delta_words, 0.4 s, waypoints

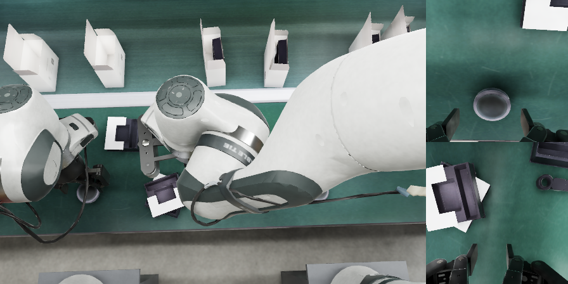R -50 785 196, -2 100 -1, -13 1 99, 42. L -306 812 132, 1 97 -24, 100 0 3, 81. Camera 852, 0 96 29, 100 0 0

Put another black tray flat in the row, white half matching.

R left 51 up 1 near 97 ccw 11 tipright 1 close 1 L right 0 tipaway 0 open 1
